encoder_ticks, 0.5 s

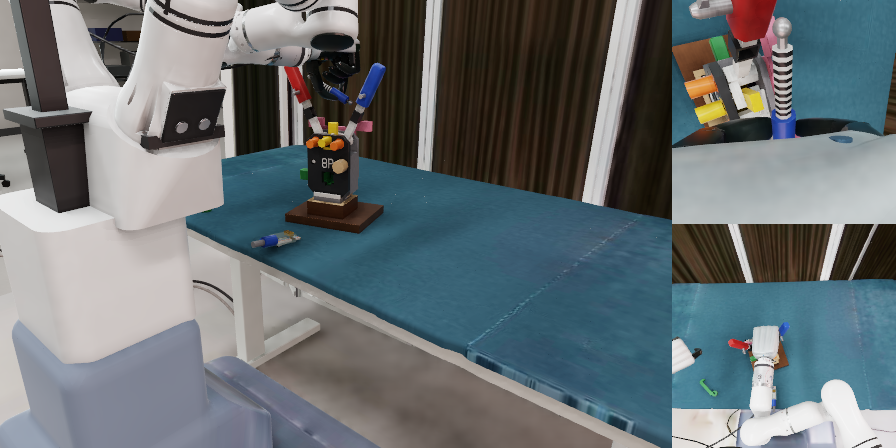R joints 95 -115 49 -85 -10 109 -88, 464 47 258, 41 23 -88, 90 2 43, 15, tips -8 100 115, -25 113 146, -24 69 86, -40 74 73, -55 78 62. L joints -56 -29 18 -95 114 74 13, 402 284 316, 52 7 -85, 30 -95 11, 34, tips -12 93 123, 3 125 151, 10 72 83, 28 75 80, 45 79 71. Camera -314 -648 377, 70 63 -35, 67 -74 0
3133,734,2605,1080,1930,3287,1044,15,-8,100,115,-25,113,146,-24,69,86,-40,74,73,-55,78,62,1411,1712,2252,968,3342,2891,2201,34,-12,93,123,3,125,151,10,72,83,28,75,80,45,79,71

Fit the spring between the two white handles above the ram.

3123,718,2590,1091,1919,3281,1064,0,-8,100,115,-25,114,146,-24,69,86,-40,74,73,-55,78,62,1411,1712,2252,968,3342,2891,2201,40,-12,93,123,3,124,151,10,72,83,28,75,80,45,79,71
